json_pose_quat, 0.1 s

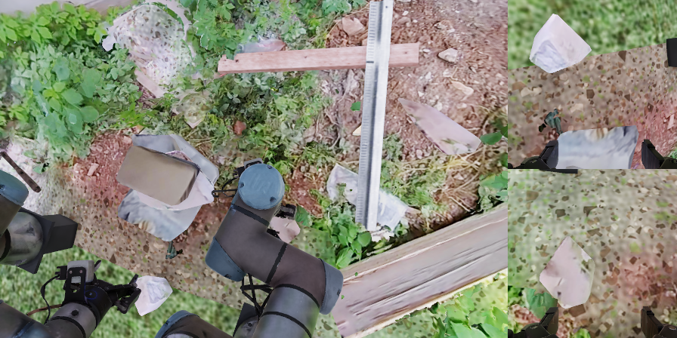R 326 -274 127, -20 5 -98, -9 99 6, 87. L 76 3 227, 24 22 -95, 9 96 25, 87. Camera 405 -364 955, 1 18 -98, 33 -93 -17
{"right": {"position": [0.326, -0.274, 0.127], "rotation": [0.100, 0.048, -0.993, -0.028], "gripper": 0.087}, "left": {"position": [0.076, 0.003, 0.227], "rotation": [0.115, 0.059, 0.984, 0.119], "gripper": 0.087}}

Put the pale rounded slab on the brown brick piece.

{"right": {"position": [0.330, -0.307, 0.103], "rotation": [0.096, 0.209, -0.973, -0.035]}, "left": {"position": [-0.007, -0.035, 0.161], "rotation": [0.177, 0.272, 0.945, 0.051]}}
